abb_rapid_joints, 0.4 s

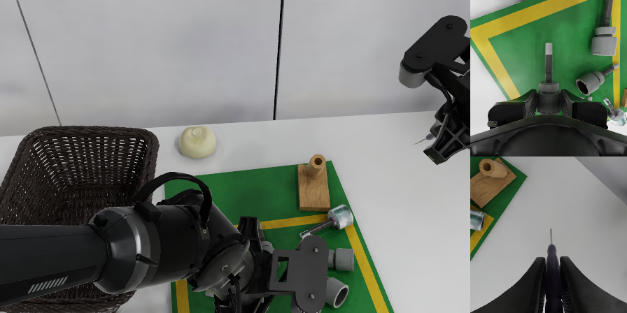R joints 1 86 -64 -4 38 -34, 390 -313 209, 55 -2 -83, 49 -80 35, 10. L joints -54 119 -79 9 30 49, 289 -72 53, 23 -26 -94, 91 -28 30, 30. Camera 5 -9 583, 70 -10 -71, -14 -99 0
T_ROB_R: MoveAbsJ [1.3,85.9,-63.8,-4.3,38.2,-34.4], vmax, fine, tool0;
T_ROB_R: g_MoveTo 10.0;
T_ROB_L: MoveAbsJ [-54.0,118.9,-78.7,8.9,30.4,49.3], vmax, fine, tool0;
T_ROB_L: g_MoveTo 29.8;

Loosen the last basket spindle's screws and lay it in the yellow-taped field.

T_ROB_R: MoveAbsJ [1.1,85.1,-63.9,-4.7,37.3,-33.8], vmax, fine, tool0;
T_ROB_R: g_MoveTo 0.0;
T_ROB_L: MoveAbsJ [-53.2,121.4,-77.5,8.6,34.4,49.7], vmax, fine, tool0;
T_ROB_L: g_MoveTo 0.0;
